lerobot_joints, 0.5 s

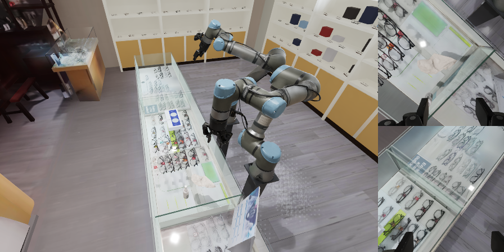R joints -125 -55 -111 -78 84 14, 186 -611 412, 30 -37 -88, -77 -63 0, 88. L joints -69 -67 -102 -99 90 -202, 353 274 367, 0 0 -100, -68 73 -1, 59. Camera 623 820 1023, -18 -71 -67, -97 25 0
{"right_j1.pos": -125.1, "right_j2.pos": -54.7, "right_j3.pos": -111.1, "right_j4.pos": -78.1, "right_j5.pos": 83.8, "right_j6.pos": 13.9, "right_grip.pos": 100, "left_j1.pos": -68.9, "left_j2.pos": -67.3, "left_j3.pos": -101.6, "left_j4.pos": -99.3, "left_j5.pos": 89.6, "left_j6.pos": -201.5, "left_grip.pos": 67}

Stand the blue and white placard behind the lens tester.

{"right_j1.pos": -125.1, "right_j2.pos": -54.7, "right_j3.pos": -111.1, "right_j4.pos": -78.1, "right_j5.pos": 83.8, "right_j6.pos": 13.9, "right_grip.pos": 100, "left_j1.pos": -42.2, "left_j2.pos": -66.0, "left_j3.pos": -101.0, "left_j4.pos": -101.5, "left_j5.pos": 89.4, "left_j6.pos": -185.3, "left_grip.pos": 67}
